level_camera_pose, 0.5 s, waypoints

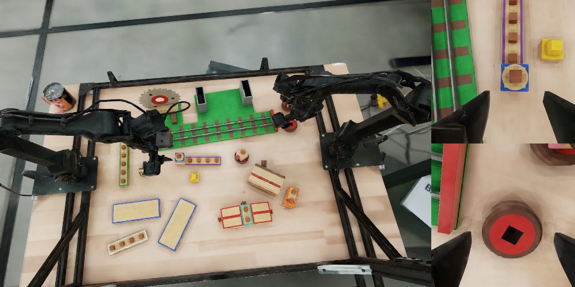R 270 854 411, 0 100 0, 92 0 39, 66. L -165 784 271, 49 87 0, -1 0 -100, 44. Camera 890, -2 93 36, 100 2 0
R567714353500600500592500539066 L459696318549587500499500400044

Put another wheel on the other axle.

R567718353500600500593500537013 L459696318549587500500500400045
